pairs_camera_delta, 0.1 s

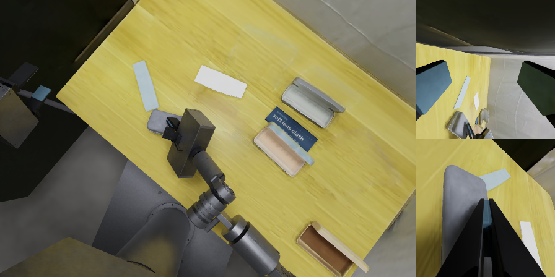R -96 -46 756, -46 -55 70, 37 -83 -41, 0. L -408 -136 652, 37 -83 43, 18 -39 -90, 82. Camera 812, 0 -8 -100

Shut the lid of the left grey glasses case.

R: position x=+0 y=+0 z=+2 rotation rx=+0.0 ry=+0.3 rz=-0.2 | L: rotation rx=+0.1 ry=+0.1 rz=+0.0
